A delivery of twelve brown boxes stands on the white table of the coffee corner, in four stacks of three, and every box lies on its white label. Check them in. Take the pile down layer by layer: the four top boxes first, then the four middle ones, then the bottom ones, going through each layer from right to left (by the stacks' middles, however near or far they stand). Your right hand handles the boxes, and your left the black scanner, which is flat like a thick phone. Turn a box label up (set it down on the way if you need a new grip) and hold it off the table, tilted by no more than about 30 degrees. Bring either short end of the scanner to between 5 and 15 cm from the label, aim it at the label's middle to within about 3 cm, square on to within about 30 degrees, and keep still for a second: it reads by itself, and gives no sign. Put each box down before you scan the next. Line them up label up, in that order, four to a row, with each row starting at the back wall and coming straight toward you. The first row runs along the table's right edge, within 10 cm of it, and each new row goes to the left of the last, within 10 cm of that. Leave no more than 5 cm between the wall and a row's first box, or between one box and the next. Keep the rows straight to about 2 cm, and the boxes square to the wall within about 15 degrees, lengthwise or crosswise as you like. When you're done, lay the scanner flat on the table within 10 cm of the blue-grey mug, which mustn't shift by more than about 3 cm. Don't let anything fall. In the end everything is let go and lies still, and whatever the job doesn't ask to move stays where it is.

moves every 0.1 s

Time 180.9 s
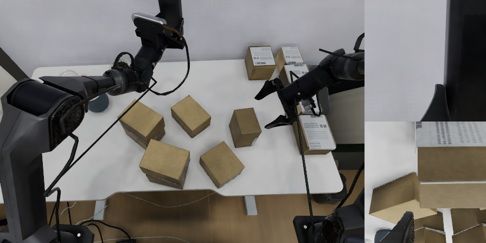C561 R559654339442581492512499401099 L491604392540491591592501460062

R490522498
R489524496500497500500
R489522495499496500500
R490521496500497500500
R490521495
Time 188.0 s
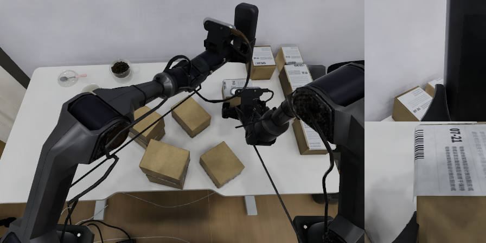C561 R546664357498559581600499503087 L542611378571510569570479431062

hold
hold
hold
hold
hold
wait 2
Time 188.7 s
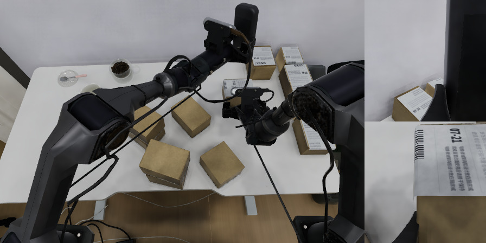C561 R546664357499559581600499502087 L542611377571510569569479431062

hold
hold
hold
hold
hold
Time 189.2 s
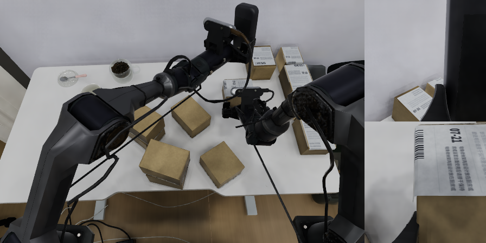C561 R546664357499559581600499502087 L542611377571510569569479431062

hold
hold
R511504507 L488498503504498500490
R522508515 L475495507507496499490
R531512521500501500490 L464492510510493500490
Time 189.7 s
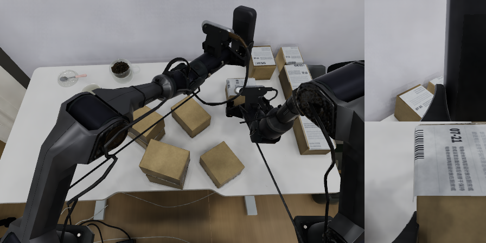C561 R551665359499559581600499502087 L540613377571509570570481431062

R532514524 L457485512512491499490
R531513526 L454480513513490499490
R531513526 L455479511514490500490
R531512525 L456481509513489500490
R531513524 L457484507512489501490
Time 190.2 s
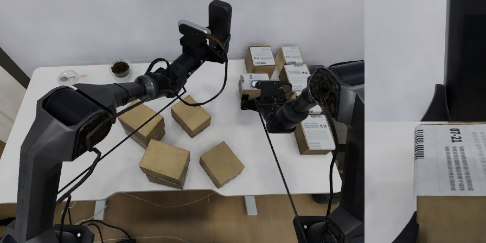C561 R565670369500559581600499501087 L523609381562499579578492438062

R532513524 L456486506511488502490
R532512524 L456486505511488502490
R521509517 L467488504509491501490
R517510515 L480490503506495500490
R515511514 L490492501503498500490
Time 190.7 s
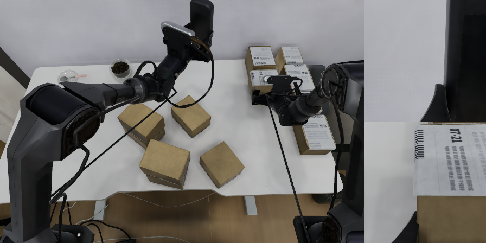C561 R576674376499559581600500501087 L512606382554493584584500446062

R516512514 L494493500
R511508510 L495494500
R505510508 L495495500
R501511507 L495496501
R500512507 L497497501
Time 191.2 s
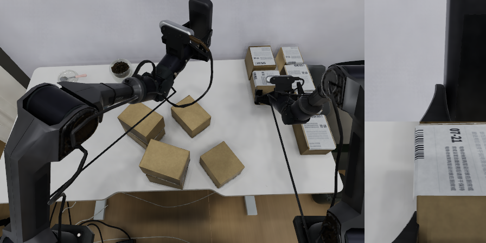C561 R579679379499560580600500502087 L511605382553492584585501447062

R500510507 L498498500
R500507507
R500506507
R500507507
R500507507
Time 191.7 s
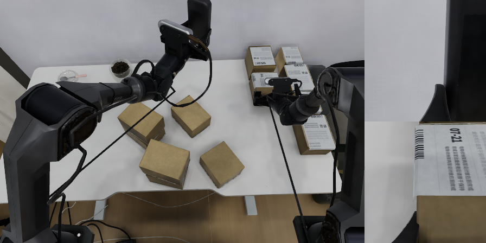C561 R579682380499560580600500502087 L511605382553492584585501447062

R500505506
R500504504
R500503502
R500503502
R500503502
R500503501
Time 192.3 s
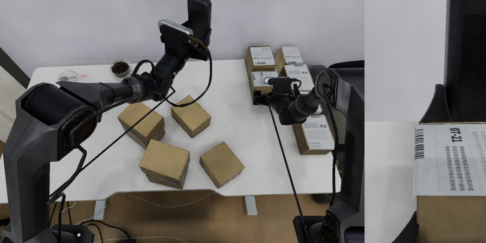C561 R579682381499559581600500502087 L511605382553492584585501447062

R500503500
R500502499
R500502499
R500502499
R500502499
R500502499
R500502499
R500502499
R500502499
R500502499
R500502499500500499514
R500501499500500499514
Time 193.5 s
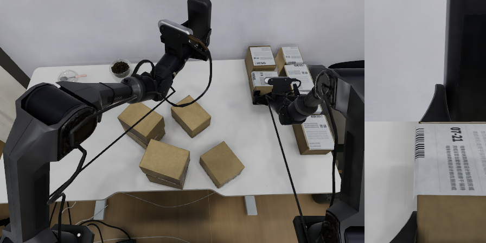C561 R579683382499559581600500502094 L511605382553492584585501447062

R500501499500500499510
hold
R499498500
hold
R499486494
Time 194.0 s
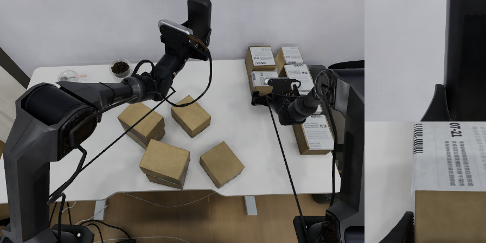C561 R579683381499559581600499501099 L511605382553492584585501447062

R500474487
R499465482
R497462481500499500500
R487468479499495500500
R478476476498491499500
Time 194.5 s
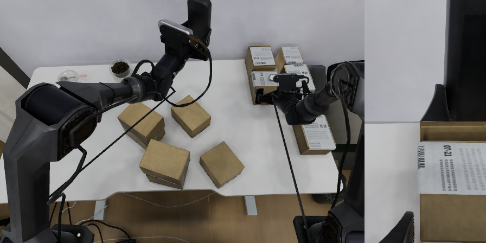C561 R578671375498559581600499503099 L511605382553492584585501447062

R471485473497488499500
R466489471497486498500
R465490471497485498500
R466489471498485499500
R466488471499485499500
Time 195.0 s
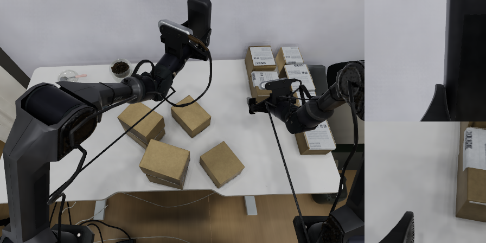C561 R566666363486563576598498520099 L511605382553492584585501447062

R466487471499486499500
R466487471500486500500
R467486472500486500500
R467486471500486500500
R467486471500486500500
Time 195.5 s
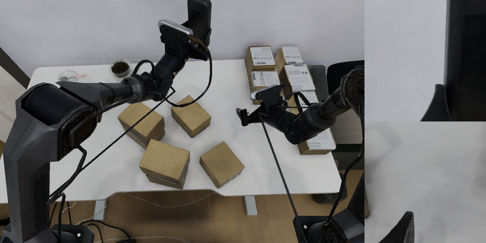C561 R554662351473564572593497538099 L511605382553492584585501447062

R467487470499486500500
R467488469499486501500
R468488468499486501500
R469490467499486500500
R469490467499486500500
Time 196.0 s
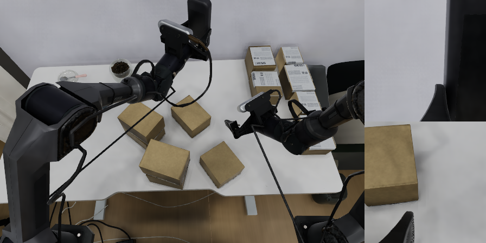C561 R541656340460564565584497555099 L511605382553492584585501447062

R469490467498486500500
R469490467498486501500
R470490467498486501500
R470490466498486501500
R471490465498486500500
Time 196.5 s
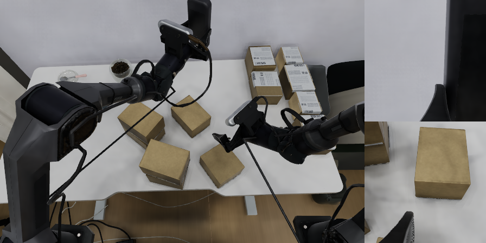C561 R529652328447564556571497570099 L511605382553492584585501447062

R471491465498486500500
R472491465498486501500
R473491465499487501500
R473491465499487501500
R473491465499486500500
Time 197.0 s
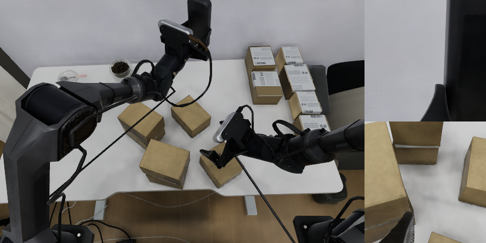C561 R517647315437563545557498582099 L511605382553492584585501447062

R474491465498486500500
R483495475498491500500
R485495478499492500500
R485495479499492501500
R485494479499492501500
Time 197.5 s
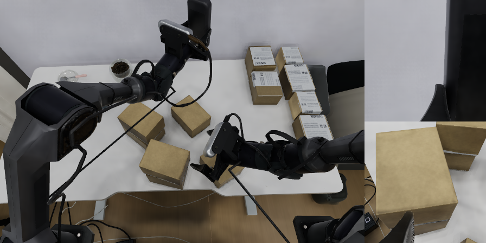C561 R509645305431563535545499589099 L511605382553492584585501447062

R490496484499494500500
R492496487499495500500
R492496489500496500500
R491495489500496501500
R492495491500496501500
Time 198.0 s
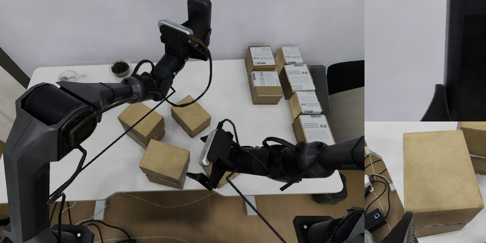C561 R506644300429564530538499592099 L511605382553492584585501447062

R493495493500497501500
R493495493500497501500
R493494493500496501500
R493494494500497501500
R495495496
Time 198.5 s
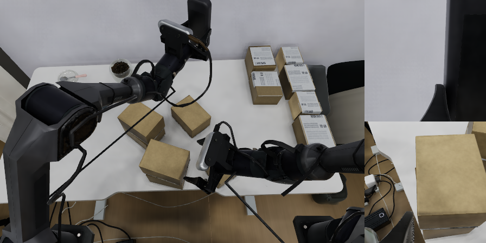C561 R504643297428563527535500594099 L511604382553492584585501447062

R496496498
R498497500
R498497500
R498497500
R498497500
R498497500
R499498500
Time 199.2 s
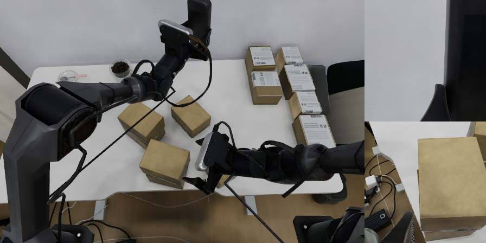C561 R503642297427563527535500594099 L511604382553492584585501447062

hold
hold
hold
R492510503
R485521506
